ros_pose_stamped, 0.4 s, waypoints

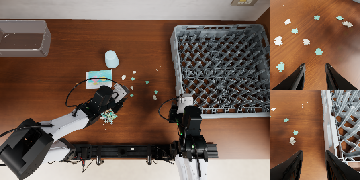R 210 -244 119, 75 3 -66, 1 -100 -3, 37. L 263 4 58, 47 -57 -68, -77 -64 1, 33. Camera 32 -45 885, 30 -1 -95, 0 -100 1
right_pose: {position: {x: 0.2100, y: -0.2442, z: 0.1193}, orientation: {x: -0.912, y: 0.005, z: -0.410, w: 0.017}}
right_gripper: {position: 0.0371}
left_pose: {position: {x: 0.2626, y: 0.0037, z: 0.0581}, orientation: {x: 0.831, y: -0.385, z: 0.361, w: 0.176}}
left_gripper: {position: 0.0333}

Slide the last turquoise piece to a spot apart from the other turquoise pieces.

right_pose: {position: {x: 0.1649, y: -0.2486, z: 0.1204}, orientation: {x: -0.981, y: 0.005, z: -0.192, w: 0.001}}
right_gripper: {position: 0.0364}
left_pose: {position: {x: 0.2917, y: -0.1166, z: 0.0635}, orientation: {x: 0.946, y: -0.255, z: 0.194, w: 0.050}}
left_gripper: {position: 0.0336}
